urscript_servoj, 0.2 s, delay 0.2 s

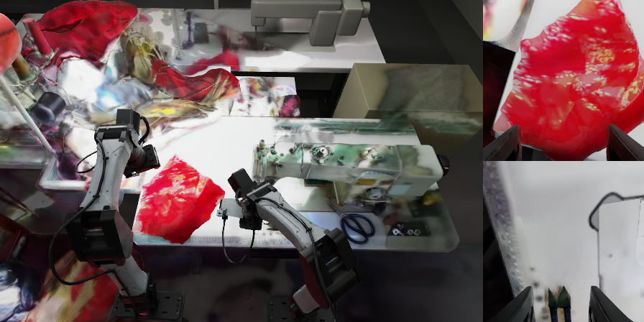R joints 35 89 62 -52 4 -52, 258 -64 96, 20 5 -98, 98 -7 20, 38. L joints 7 99 96 -74 2 -17, 364 270 197, 23 0 -97, 39 -92 10, 59. Camera -120 -45 984, 56 2 -83, 4 -100 1
servoj([0.6164, 1.5488, 1.0827, -0.9116, 0.0765, -0.9042]) # right
rq_move(155) # right
servoj([0.1269, 1.7286, 1.6782, -1.2855, 0.0321, -0.2958]) # left
rq_move(103) # left

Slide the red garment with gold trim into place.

servoj([0.7386, 1.7952, 1.3755, -0.9802, 0.1054, -0.5645]) # right
rq_move(176) # right
servoj([0.1027, 1.9394, 1.7710, -1.2287, 0.0182, -0.5745]) # left
rq_move(129) # left
